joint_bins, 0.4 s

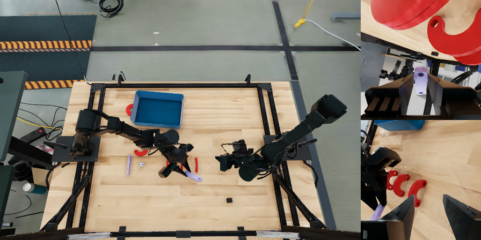R joints 35 75 32 -14 43 100, -61 -164 106, 31 71 -63, 31 -71 -64, 32. L joints -1 116 56 29 40 9, -121 -19 82, -66 -64 -40, 74 -64 -20, 21. Camera -289 18 1036, 40 -1 -92, -1 -100 1

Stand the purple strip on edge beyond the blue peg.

130 126 135 108 130 160 101 128 133 128 147 112 99 0
